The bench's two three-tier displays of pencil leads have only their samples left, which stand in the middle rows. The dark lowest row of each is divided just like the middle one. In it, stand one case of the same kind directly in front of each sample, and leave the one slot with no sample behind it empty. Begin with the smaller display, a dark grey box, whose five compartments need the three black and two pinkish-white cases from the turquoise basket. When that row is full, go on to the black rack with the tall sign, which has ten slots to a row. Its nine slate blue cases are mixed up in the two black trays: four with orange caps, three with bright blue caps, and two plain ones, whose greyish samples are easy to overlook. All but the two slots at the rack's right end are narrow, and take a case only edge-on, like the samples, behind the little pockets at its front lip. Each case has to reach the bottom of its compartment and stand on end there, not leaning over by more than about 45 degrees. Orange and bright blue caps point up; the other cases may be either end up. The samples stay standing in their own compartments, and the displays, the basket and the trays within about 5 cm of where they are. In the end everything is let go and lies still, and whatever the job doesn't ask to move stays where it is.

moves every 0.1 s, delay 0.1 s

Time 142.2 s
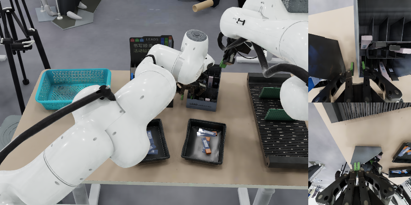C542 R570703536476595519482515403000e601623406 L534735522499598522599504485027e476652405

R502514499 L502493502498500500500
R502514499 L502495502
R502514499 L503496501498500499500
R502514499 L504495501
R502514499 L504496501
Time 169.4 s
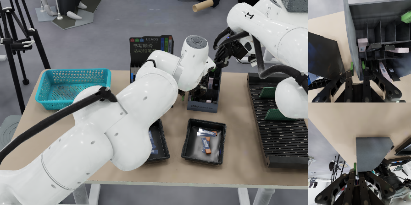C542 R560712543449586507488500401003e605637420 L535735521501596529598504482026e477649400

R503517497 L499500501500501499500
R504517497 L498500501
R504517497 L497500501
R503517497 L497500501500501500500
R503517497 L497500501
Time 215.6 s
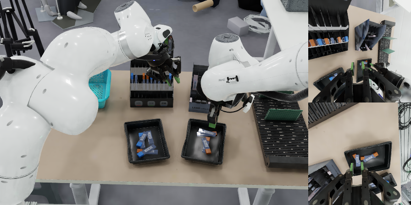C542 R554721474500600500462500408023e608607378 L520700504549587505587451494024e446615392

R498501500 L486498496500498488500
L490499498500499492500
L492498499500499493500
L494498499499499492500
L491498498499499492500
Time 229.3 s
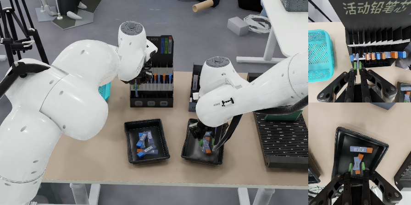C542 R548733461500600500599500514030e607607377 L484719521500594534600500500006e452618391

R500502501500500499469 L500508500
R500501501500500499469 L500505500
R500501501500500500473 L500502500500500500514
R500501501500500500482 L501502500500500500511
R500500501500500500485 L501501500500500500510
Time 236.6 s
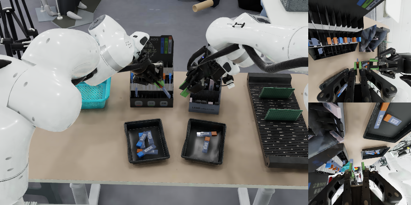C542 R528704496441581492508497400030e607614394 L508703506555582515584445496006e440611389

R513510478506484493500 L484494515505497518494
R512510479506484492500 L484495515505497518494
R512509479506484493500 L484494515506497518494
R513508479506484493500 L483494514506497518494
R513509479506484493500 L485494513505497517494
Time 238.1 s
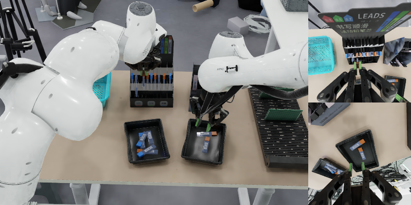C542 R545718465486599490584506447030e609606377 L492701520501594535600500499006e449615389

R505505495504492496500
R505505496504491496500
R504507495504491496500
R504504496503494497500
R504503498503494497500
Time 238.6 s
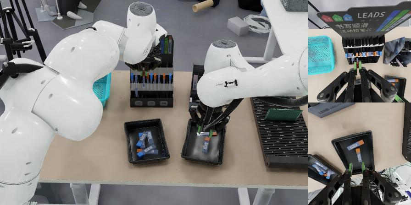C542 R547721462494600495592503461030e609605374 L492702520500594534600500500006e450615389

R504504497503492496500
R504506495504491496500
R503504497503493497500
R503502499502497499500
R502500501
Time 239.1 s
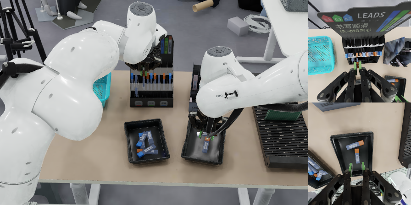C542 R548724460500600500596500473030e609605372 L492702520500594534600500500006e449615389

hold
R502499501
R502499501
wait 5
R500509499 L501506500
R500518499 L502511500
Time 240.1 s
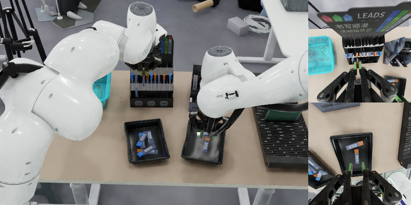C542 R548724460500600500596500474030e609605373 L492702520500594534600500500006e450616389

R499525501 L502518501
R498524502500501500500 L501520500
R499517501 L500520500
R499513501 L500520500
R499508501 L500520500
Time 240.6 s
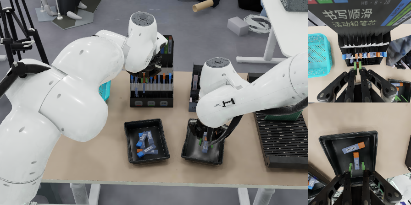C542 R548734460500600499596500473030e607606377 L492711520500594534600500500006e452618390

R499506501 L500521500
R499503501 L501517500
R500502500 L501513500
R499502500500501500470 L500507500
R499502501500501500470 L500504499
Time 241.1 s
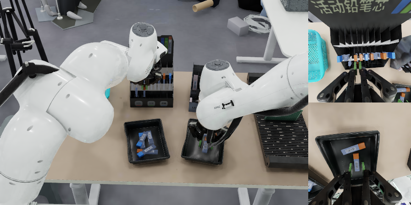C542 R549735460500600499596500473028e607607378 L492719521500594535600500500006e455620392

R499501501500500500473 L500502500500500500514
R499501501500500500482 L500502500499500500511
R499501501500500500485 L500501500500500500510
R499500501500500500485
R499491501501498501485 L501489496
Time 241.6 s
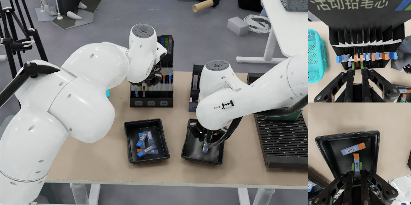C542 R548736460500600500596500473015e607607378 L492720521500594534600500500018e455620392

R499482501502497501490 L500479493
R498474502504491503490 L499468490498501494500
R498475502505485505490 L499466490496502489500
R496478506506483507490 L501470489494503485510
R495480509506483507490 L506473487494503484510
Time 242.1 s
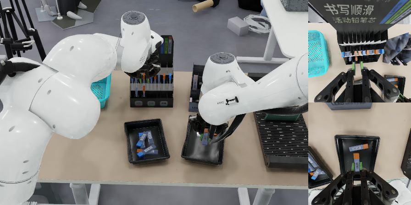C542 R547726462495600506599506489015e609605372 L492707517510594531599490498019e447614389

R492483513506483507490 L514482484494503483507
R490487515506483507490 L517489483495503483500
R489491518507483507490 L519496483495503483500
R487493519507483506490 L519497485495503483500
R486494520506483506490 L516498486494503482500
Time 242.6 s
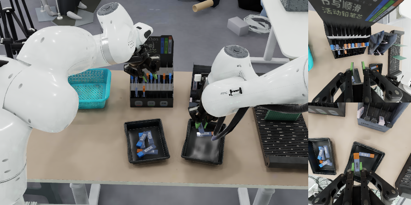C542 R542719470480597514596517522015e611604370 L500700510539590521592461497028e438610387

R486494520506483507490 L515497487494503482500
R486493521506483507490 L514497488495503483500
R487494520506483507490 L514497488495503483500
R486493520506483507490 L513498489495503483500
R486493521506483507490 L511498491495503482500
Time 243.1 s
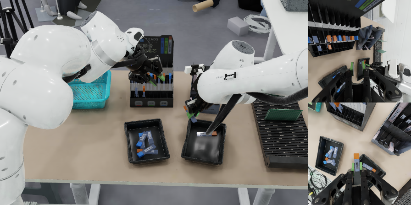C542 R535716481465592517582522553015e609606376 L508698503565575510576435498028e435609388

R486493519507482507490 L506499496497501490500
R485493519506482507490 L502500500500500497500
R487492519506483507490
R487492519506483507490
R487494517506483507490
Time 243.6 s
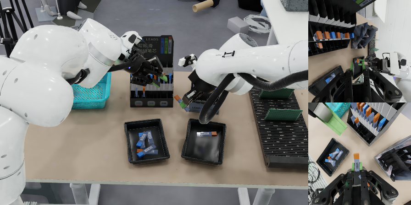C542 R528712491450585514559522578015e607609384 L510698502574567507567426499028e435610389

R489495514506484507490
R493496509504490505490
R494495507503491504490
R493495506503490504490
R494495508503490505490
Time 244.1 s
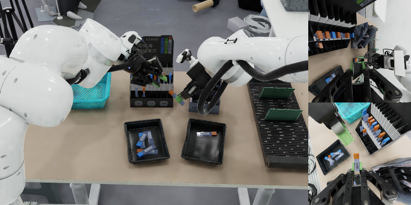C542 R524711496441580509538518591015e607612391 L510698502574567507567426499028e435610389

R497498506503493503490
R495497503503492503490
R494496504503490504490
R496496507503489505490
R498497506503492504490
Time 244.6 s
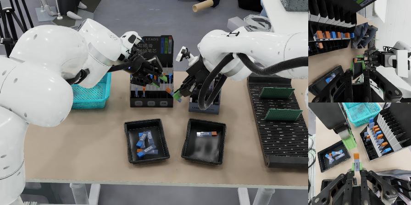C542 R522710499435576503521515597015e607614395 L510698502574567507567426499028e435610389

R496497501501497502490
R498498499
R500498499
R500498500
R500498500
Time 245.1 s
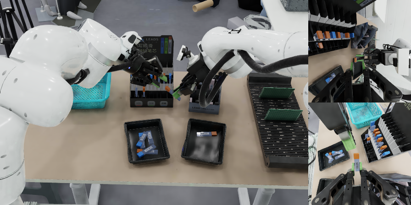C542 R521709500433574501516514598015e607616397 L510698502574567507567426499027e435610389

hold
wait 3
L503506500
L506511501
L509514502
L509512503
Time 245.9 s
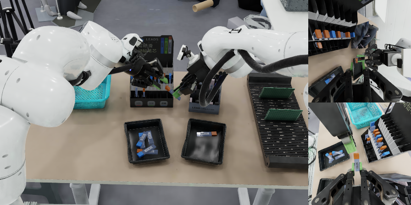C542 R521709500433574501516514598015e607616397 L511701502574567507567426499027e436610390

L509508502
L508507502
L506504502500500500473
L503502502500500500473
L501500501500501500477
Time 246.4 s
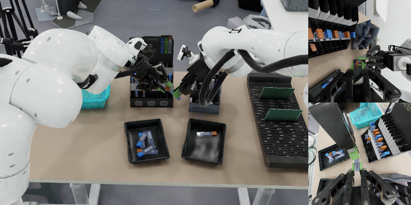C542 R521709500433574501516514598015e607616397 L514704502574567507567426499019e439612392

L501501501500501500486
L502500500499500500494
L502500501499500500494
R499500500501500500515 L501500501500500500494
R499500500501500500515
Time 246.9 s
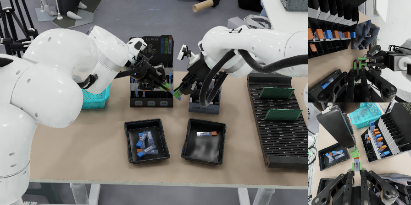C542 R522709500433574501517514598015e607616397 L514704502574567507567426499006e439612392

R500499499500500500515 L500499500
R503497500500500500507
R512490500501499495500 L491500502502499507494
R518484499501497491500 L484500503504498514494
R524490490500497488500 L483496507506497518494
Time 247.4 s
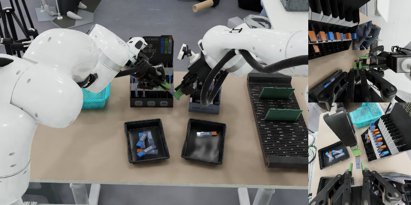C542 R524707500436577501516511598029e608615396 L513705503570571509572430498006e439612392

R525502482500497488500 L485496508506497517494
R525516477501497488500 L486497512505497518494
R521516477502497488500 L487495513505497518494
R520515479501497489500 L487493515505497518494
R519514481501497489500 L487495514505497518494
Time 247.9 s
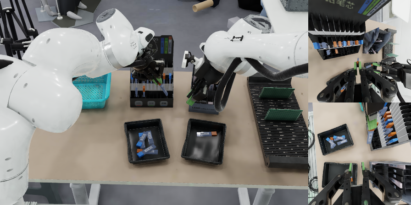C542 R535710490453588498511508599029e609610388 L506702509544588519590456496006e440611388

R518513483501497488500 L487496514505497518494
R516512484502498488500 L487494514505497518494
R514511485502498488500 L486494514506497518494
R515511487502497489500 L487494513506497518494
R513510489501497488496 L489498512505498515494
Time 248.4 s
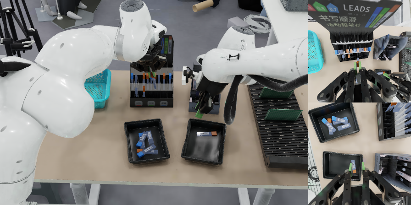C542 R542717481472596498506504600029e609608383 L499699516514594530599486498006e446614388

R511510491501498489500 L490500510503498512494
R507506495501499493500 L492501507502499506494
R506505496501499494500 L495503503e499501503
R507505497501498493500 L496505502
R506506495501498493500 L496507502
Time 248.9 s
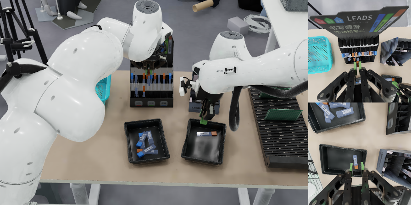C542 R546721477487599499502501600025e608608382 L496700520501594534600500499006e451616389

R504504498500499496500 L499504501
R506504499500499495500 L500502500
R505504498501499493500
R504505497501499493500
R503504498501499495500
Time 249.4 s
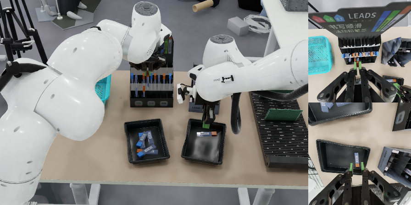C542 R548723475497600500499500600025e607608382 L496701520501594534600500499006e450616390

R504502501
R502500502
hold
hold
hold
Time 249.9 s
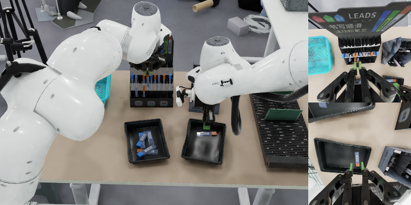C542 R549724475500600500499500600025e607608382 L495701520501594534600500499006e450616390

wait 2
R496508500 L500505500
R491516501 L500509499
R491523501 L500515500
R496522502 L501517500
R500516501 L501518501
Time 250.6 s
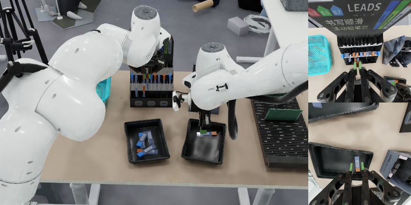C542 R546731475500600500499500600025e605610386 L495705520501594534600500499006e451617390

R500512500 L501517501
R500508500 L501516501
R500505500 L501516501
R500503500 L501514501
L500511501
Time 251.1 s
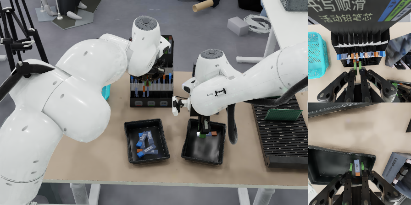C542 R546735475500600500499500600025e604611388 L495714520501594534600500499006e453619391

R500502500500500500475 L501507500
R500501500500500500475 L501505500
R500500500500500500478 L501503501500500500514
R500500500500500500485 L500502501500500500511
R500499500500500500485 L500501501500500500510
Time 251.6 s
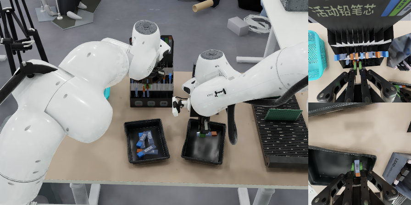C542 R546736475500600500499500600015e604611388 L495717520501594534600500499011e454619392

R500499500500500500485
R500492500 L501491498
R500484500500501500490 L501481495
R499474501500508500490 L501471492498500496500
R497471502500515500490 L499469491496501491500
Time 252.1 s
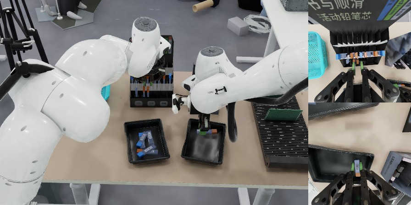C542 R546732476500600501502499600015e604611387 L496712519502594534600498499017e452618391

R496473503499516500490 L500472491495502486500
R496476503499516500490 L502475490494503484500
R498487502500533500490 L510482486494503483510
R499496500500550500490 L514488484494503483510
R499502498500552500490 L516497483495503483507
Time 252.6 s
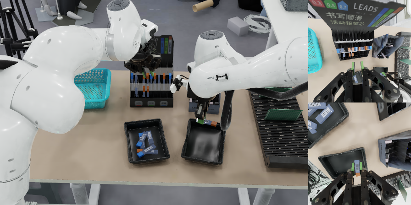C542 R545720477500600500537500593015e605609384 L497699514525593526597475497020e441611388

R499501500500532500490 L509500490497502490500
R499499500501534500490 L509501492497502490500
R500500500500549500490 L513499489495502487500
R500500500500553500490 L515500486494503482500
R499500499500533500490 L506501492497502490500
